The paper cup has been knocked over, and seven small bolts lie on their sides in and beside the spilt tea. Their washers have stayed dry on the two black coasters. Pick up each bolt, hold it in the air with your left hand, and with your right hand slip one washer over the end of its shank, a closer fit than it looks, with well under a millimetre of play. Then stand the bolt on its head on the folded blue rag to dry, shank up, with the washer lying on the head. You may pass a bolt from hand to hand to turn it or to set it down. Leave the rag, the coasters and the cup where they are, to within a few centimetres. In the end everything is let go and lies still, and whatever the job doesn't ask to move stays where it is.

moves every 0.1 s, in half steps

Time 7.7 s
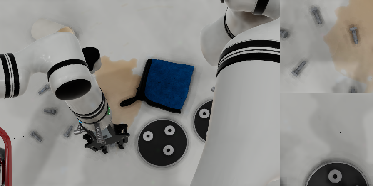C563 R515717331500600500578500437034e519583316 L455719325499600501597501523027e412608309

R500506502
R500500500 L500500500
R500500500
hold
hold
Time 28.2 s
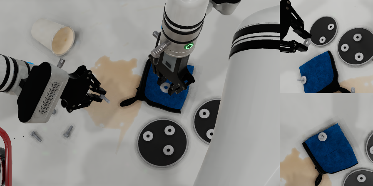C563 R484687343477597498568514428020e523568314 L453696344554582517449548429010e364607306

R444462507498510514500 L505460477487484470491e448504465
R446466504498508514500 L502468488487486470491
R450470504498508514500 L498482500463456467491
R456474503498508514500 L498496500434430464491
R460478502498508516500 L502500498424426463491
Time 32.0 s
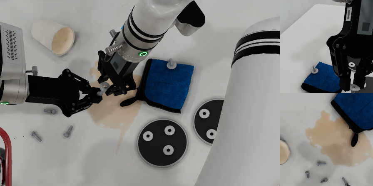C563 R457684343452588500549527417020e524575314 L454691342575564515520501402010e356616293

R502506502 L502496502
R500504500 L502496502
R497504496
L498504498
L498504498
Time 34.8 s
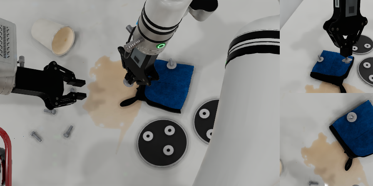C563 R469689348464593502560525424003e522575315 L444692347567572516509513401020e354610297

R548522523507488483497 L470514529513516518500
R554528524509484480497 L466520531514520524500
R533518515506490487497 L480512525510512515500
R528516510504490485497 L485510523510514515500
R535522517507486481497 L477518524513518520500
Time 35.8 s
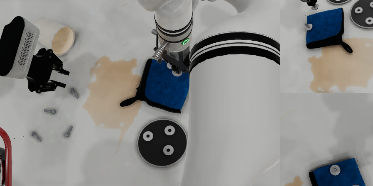C563 R490701358497599514582510444003e509578317 L430702358540591514467529410020e366602309

R507524505509482478497 L491514518510526525500
R500522502509482478497 L495512517508526523500
R498522502509484480497 L494510515506526523500
R490522498504488489497 L496510511506526523500
R489522496500494498497 L500508510505524521500
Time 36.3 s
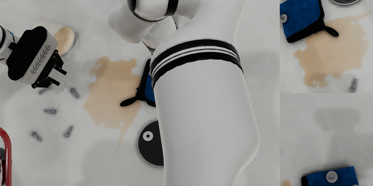C563 R492706359510597520589501454003e498581316 L427706362522597513442524422020e377600314

R496514499 L503506508502518514500
R499514496 L503506506502518516500
R499516496 L501508506501522520500
R499512496 L505504503502518514500
R499510494 L507506503500516512500
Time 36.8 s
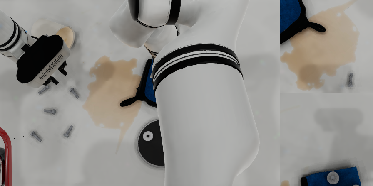C563 R492709359509597520589501454003e498584316 L426707363512599512429516432020e386600316

R497510496 L500510502501520518500
R497508496500500500514 L508506501500512512500
R499506496500500498511 L514502496500506502500
R499502496500500498508 L504498501
hold
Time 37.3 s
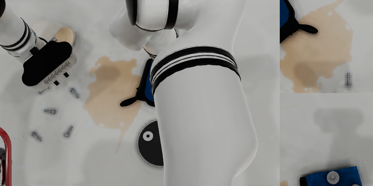C563 R491711359510597521589501454013e497585316 L426709363505599511422511439020e392601316

hold
hold
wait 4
R500480500 L505506495
R500460500 L511512490
R513460480497504505516 L510516486
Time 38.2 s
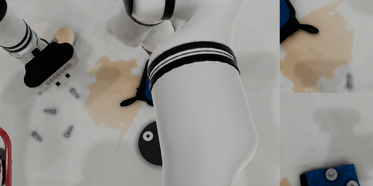C563 R492707357510598519589500454016e497581316 L427710363505599512422511438020e393601316

R523472454491510507516 L510514488
R524484460493510505510 L505510493
R521496464495508505500 L503510495
R523506450493508507500 L501512496
R532514434491512507500 L503514493
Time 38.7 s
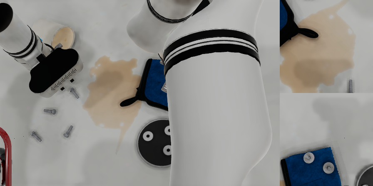C563 R497705344506599511585501448028e503574317 L428712361505599511422511438020e394603315

R523508462495508505500 L503508495
R517514465495506505500 L502508498
R518522459495508505500 L502510498
R524526448492508503500 L504510497
R516520461495506505500 L503508495
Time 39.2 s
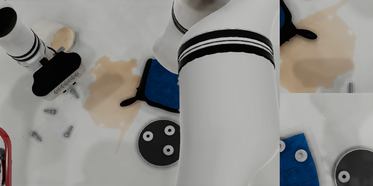C563 R502710333503600506582501443028e508575317 L429714361505599512422511439020e396604314

R509512480497504505500 L504506497
R508514489496506503500 L504508497
R505518491494506503500 L504508497
R508520489494506503500 L504508497
R509516491496508503500 L504506497
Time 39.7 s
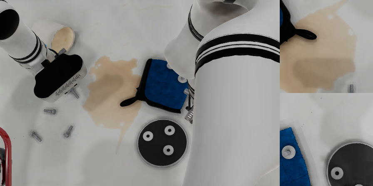C563 R504714330501600502580500440028e512579317 L429716361505599512422511439020e397605314

R507514491496506503500 L504506497
R503510495 L504506497
R506512497 L504508497
R502514500 L504512499
R498514500 L504512499
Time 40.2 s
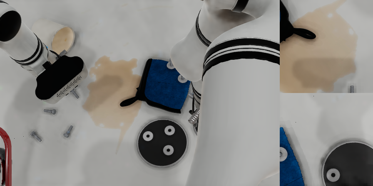C563 R505717329500600500579500438028e515582316 L429718361505599511422511439020e399607313

R498508500 L506506497
L508502497
L506502497
L504502497
L504502497
L504502497
L504502497
L504502497
R500502500 L504502497
R500504500 L504502497
R500504500500500500486 L504502497500502500480
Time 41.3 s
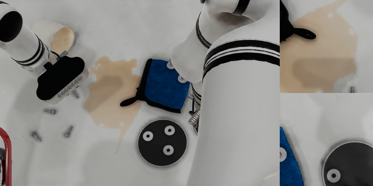C563 R505717329500600500578500438026e515583316 L429718361505599511422511439015e400607313

R500504500500500500486 L504502497500502500480
R502502498500500500489 L502502498498500500490
R502502498500500500494 L502502498498500500491
R502502498500500500494 L502502498500500500491
R502502498500500500494
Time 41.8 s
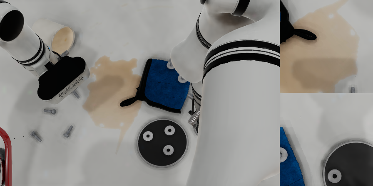C563 R504718329500600501578501438020e515583316 L429719361505599511422511439010e400607313

R502502498500500500504
hold
R492472501499504506500 L507476493500496488491
R483442505498506510500 L516450485500492476491
R476430518500508510500 L509446491502490473491
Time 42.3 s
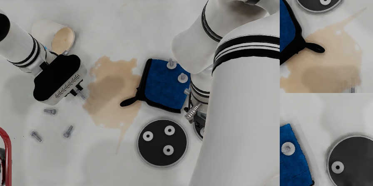C563 R501711329494600499577504436020e518579316 L434713358516598511426519436010e389604314

R469434525499508508500 L505456493505490477491
R463438522499506508500 L516464485503490477491
R461442522499506508500 L523466480500492476491
R457444521500506510500 L525466478500490474491
R461452520499506508500 L523472478499490478491
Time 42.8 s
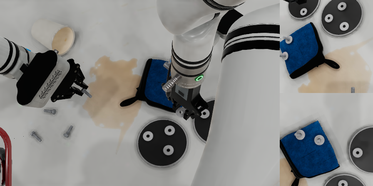C563 R490697334486599498572509432020e521569315 L441704352537592513437535430010e372602312

R463452520499506508500 L528472473498492476491
R455450521500506512500 L540466468499490470491
R471466519499506508500 L525478476499492478491
R474470516499506508500 L523476478497492478491
R462466516498508510500 L538462470495490468491
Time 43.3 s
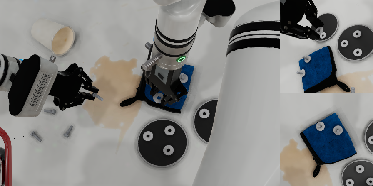C563 R480687338477597498568515428020e522566314 L450696345556582515452547426010e363605306

R456464519498508514500 L534462470495490464491
R462468518498508514500 L513470482493490469491
R470474513498510512500 L503486491463460467491
R471478510498510512500 L499498494432432464491
R471482510498510514500 L497504496420428464491
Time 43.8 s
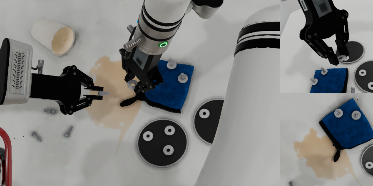C563 R470680341464593499560522423020e525566313 L454690343573566516495528404010e356613296

R475484510498510514500 L499502496420432464491
R479488507498510512500 L501502496452460479491
R479490509498508512500 L501504494487490494491
R481494509498508512500
R483498505498508512500
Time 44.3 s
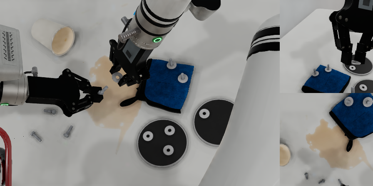C563 R464677344453588500551527419020e528569312 L454691342578561516520500402010e356617292

R484504498497504507500
R488506500
R491504497
R491506497
R492510499
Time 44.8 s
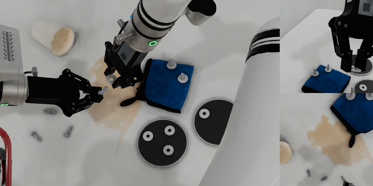C563 R461679343452587500550527418020e528571313 L454691342578561516520500402010e356617292

R490512500
R492510499
R496506499
hold
hold
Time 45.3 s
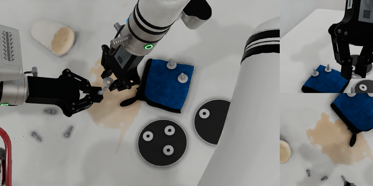C563 R460680343452587500550527417020e527573313 L454691342578561516520500402010e356617292

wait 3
R495512497
R491522493
R491522491
R493514495
R495510497
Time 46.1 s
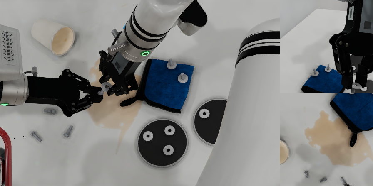C563 R458684342452588500550527418020e525575314 L454691342578561516520500402010e356617292

R496506503
R497504507
R500504502
R503506493
R502504498
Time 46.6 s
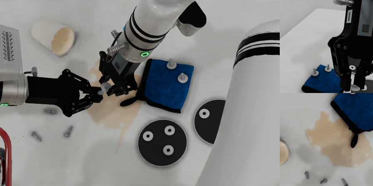C563 R457685343452588500550527418020e525576314 L454691342578561516520500402010e356617292

R499502504
R498502502
R498502498
hold
hold
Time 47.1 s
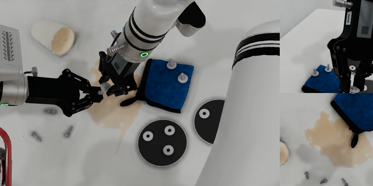C563 R457685343452588500550527418020e524577314 L454691342578561516520500402010e356617292

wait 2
R496504499
R491508497
R491508497500500500514
R496506499
hold
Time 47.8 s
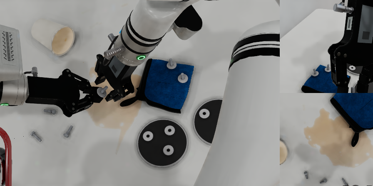C563 R456686342452588500550527418032e523577315 L454691342578561516520500402010e356617292

R500502502500500500493
R502502502500500500467
R502502500500500500469
R500500498500500500484
hold
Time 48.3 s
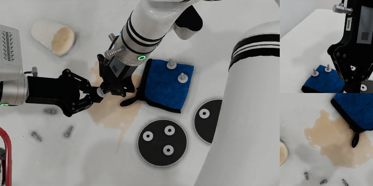C563 R456687343452588500550527418003e523578315 L454691342578561516520500402010e356617292

hold
hold
L500500500500500500514
L500498500500500500511
L498498498500500500509
L496496499
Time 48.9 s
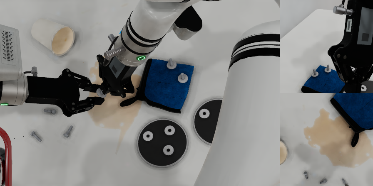C563 R456687342452588500550527418003e523577315 L454690342578561516520500402020e355616292

R523502515505494493497 L476498491493494507500
R542502526508488485497 L457500484484488513500
R557512540511486480497 L449506484485490519500
R555520540511484480497 L450512490485488519500
R540520526508488485497 L467508493492492513500
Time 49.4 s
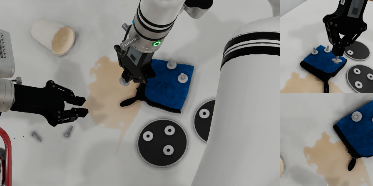C563 R467689350464593502561526425003e520577315 L445693337569571513531488406020e351606297

R534524523508488485497 L469510495492490515500
R541530528509484480497 L465518485485486519500
R543532530510482476497 L466518489487486520500
R536532525510480476497 L471516494487484520500
R529530520511480478497 L477514493489486520500
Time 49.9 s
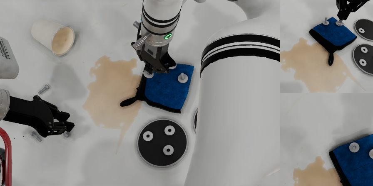C563 R477696357481598507575519437003e513580317 L436699332554584511548480415020e354594305

R525528518511480478497 L481512497489486520500e519490517
R519526517511480478497 L485512496489486520500e513516504
R515526516513480478497 L479522483485482523500
R512526510512480476497 L478526477485482523500
R507524509510480476497 L488516490489484520500e528522510
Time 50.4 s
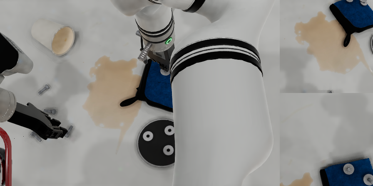C563 R484702360498599515586509450003e504581317 L431702330537592508565480426020e359593309

R499524504511480480497 L488516490489482522500e530526510
R499524504511482480497 L488520486487478522500
R493524497504488489497 L490518487489482522500
R490520498502494498497 L497510494493484519500
R500516500 L499508494496490513500
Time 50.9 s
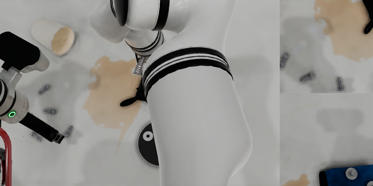C563 R484708361508597521591501460003e494585316 L428706328517598504581488442020e369598313

R502516498 L499508494496488515500e531520505
R502516500 L493512495493482519500e543524505
R500512498 L499510494494488513500
R502510498 L501510492496488513500
R502512498 L499510496497482517500
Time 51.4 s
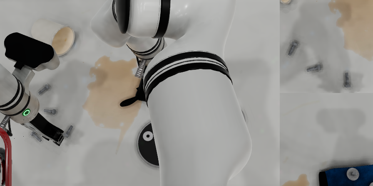C563 R484710362508597522591501460003e494588315 L426709327503600502589498455020e377601314

R502510498498500498514 L503506495498490510500
R501506496498500498511 L505502495
R500504498500500500509
R501504496
hold
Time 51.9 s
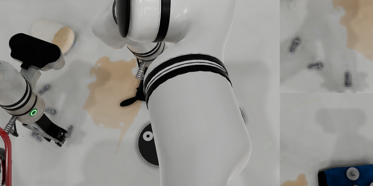C563 R484711361509597521592501460013e494588315 L426709327501600501590500457020e381601315

hold
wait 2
R500480502 L503506506
R500460500 L506512511
R518458485495508505515 L510512513
R535468464491514507515 L510512511
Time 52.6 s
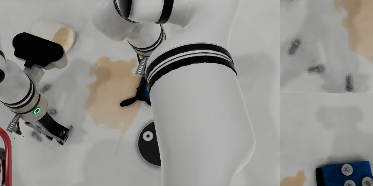C563 R486706358507598518591501458022e497582316 L427711329500600501590500457020e383603315

R551490452489518506510 L507512509
R551506448489516506500 L507512507
R543512453491514507500 L507510505
R540520455491514507500 L505510503
R535524462491514505500 L503510504
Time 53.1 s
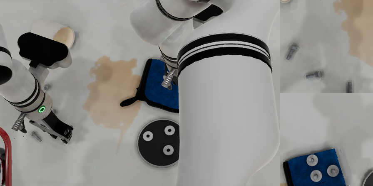C563 R496708347504599509585502447027e507579317 L428714330500600501590500457020e385604314

R531526463491512505500 L503510504
R524522470493510505500 L502508502
R514512484496508503500 L502504500
R506514489494508503500 L500506500
R505518491494508503500 L500510500e503516493
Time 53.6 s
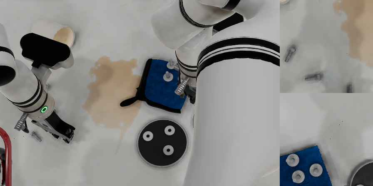C563 R501712343501600504581501442027e513582317 L428715331501600501590500457020e386605314

R508522487492510503500 L500510500e503516491
R504518485494506503500 L500508498
R506516489494506503500 L498506500
R503516491 L500510502
R501518494 L500514502
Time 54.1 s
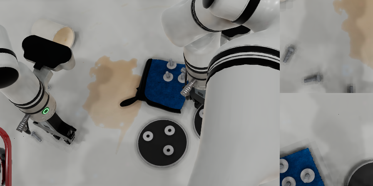C563 R502716341500600501579501438027e516587316 L429718331501600501590500457020e386608313

R497516492 L500514500
R497510494 L498508500
R497504496
R497502494
R497502494
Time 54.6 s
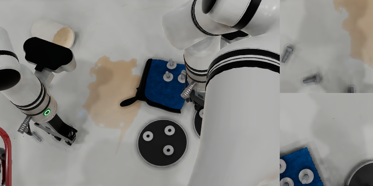C563 R502717341500600500579501438027e515589315 L429719331501600501590500457020e387608312

R497502496
hold
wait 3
R500502498 L500502500
R500504498 L500504500
R500504500500500500486 L500504500498500502480
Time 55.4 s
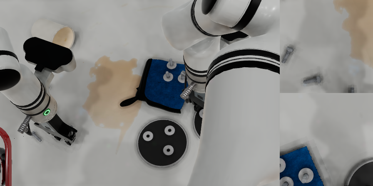C563 R502717341499600500578501438026e515589315 L428719331500600501590500457015e387608312

R500504500500500500486 L500504500498500500480
R502502498500500500490 L508500497500500498491
R502502498500500500494 L508498497500500498491
R502502498500500500494 L504498497500500500491
R502502498500500500494
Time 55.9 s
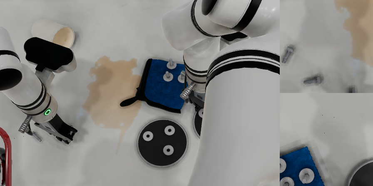C563 R501718341499600500578501438020e516589315 L428719331500600501590500457010e386608312

R502502498500500500504
hold
R492470499499504504500 L510474502502502486491
R480438499498506510500 L519450507506504471491
R470424513500508512500 L515450518508502471491
R468430517502508510500 L511462521506500475491
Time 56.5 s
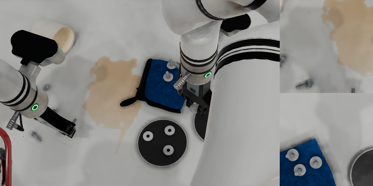C563 R496707340492600498575505434020e519581316 L433711332517598504587486454010e375606311

R463434512502506510500 L523466517506502475491
R477456508501504506500 L511480508504500485491
R473458510501504506500 L518478511503500483491
R460450506500506510500 L533470515506502473491
R459450510500506510500 L531472517506500473491
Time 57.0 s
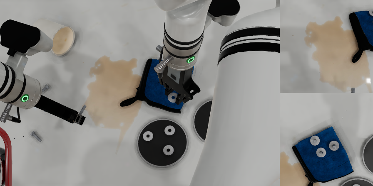C563 R487695341484599498572510431020e520572315 L440704336537593508582472450010e366605308

R463452510500508510500 L531472516506500473491
R453450509498508514500 L548462521509502464491
R451450510498508516500 L552458524508500460491
R457456509498510514500 L546460523506498461491
R460464506498510514500 L533464515506498463491
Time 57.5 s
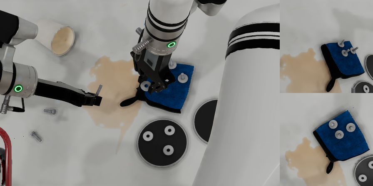C563 R475684343471596498565518426020e522568314 L453693342564576513567453442010e360611300

R462468506498510514500 L521470505505498465491
R468474505498510514500 L506488499535528480491
R470478505498510516500 L501500496564554492491
R486490502500506510500 L500506490540536496491
R488492504499508508500 L501504492546534495491
